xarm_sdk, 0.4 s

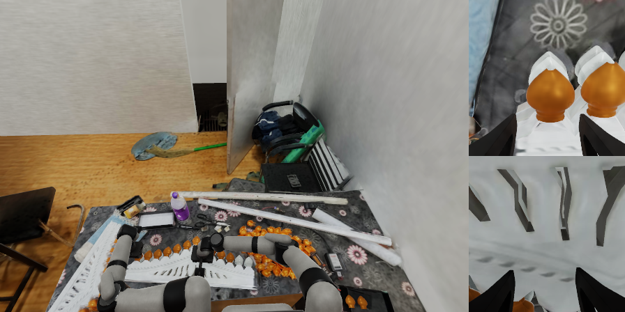R 328 194 66, 0 0 -100, 9 100 0, 47. L 354 531 80, -1 0 -100, -8 -100 0, 48. Camera -60 74 1213, 69 -3 -73, -4 -100 1
right.set_servo_cartesian([328.1, 193.7, 65.9, 179.8, 0.2, 174.6])
right.set_gripper_position(447)
left.set_servo_cartesian([354.2, 531.3, 80.4, 180.0, 0.8, -4.8])
left.set_gripper_position(454)

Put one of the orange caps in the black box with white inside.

right.set_servo_cartesian([326.0, 191.8, 62.6, 180.2, -0.2, 175.5])
right.set_gripper_position(451)
left.set_servo_cartesian([358.4, 528.3, 84.0, 179.8, 0.0, -4.8])
left.set_gripper_position(449)
